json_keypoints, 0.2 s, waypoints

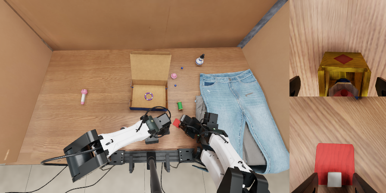R 169 -189 26, 36 52 -77, 84 -54 3, 35. L 128 -2 62, 3 -6 -100, -100 -9 -2, 79. Camera 43 25 826, 36 0 -93, -3 -100 -1
{"right": {"points": [125.7, -251.2, 118.7, 146.4, -173.9, 25.2, 192.2, -203.6, 26.8]}, "left": {"points": [124.5, 5.7, 181.4, 78.2, -6.3, 60.7, 177.1, 2.8, 62.7]}}

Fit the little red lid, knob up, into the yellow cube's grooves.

{"right": {"points": [127.0, -249.7, 115.8, 145.8, -173.6, 21.0, 190.7, -203.9, 21.0]}, "left": {"points": [121.3, 12.0, 159.3, 70.9, 7.4, 39.5, 170.5, 16.6, 39.0]}}
